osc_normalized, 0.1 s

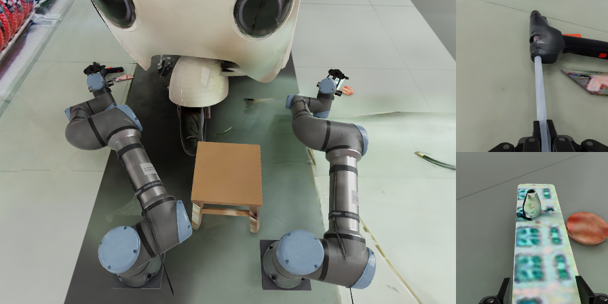R 962 -644 53, 62 -41 -67, -56 -83 0, 67. L 943 671 55, 62 34 -70, 48 -88 0, 10. Camera -155 -35 1100, 54 -1 -84, 1 -100 2

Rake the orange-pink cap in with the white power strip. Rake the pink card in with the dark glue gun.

[-0.001, 0.001, -0.018, 0.000, 0.000, 0.000, 0.38, -0.002, -0.002, -0.023, 0.000, 0.000, 0.000, 1.00]
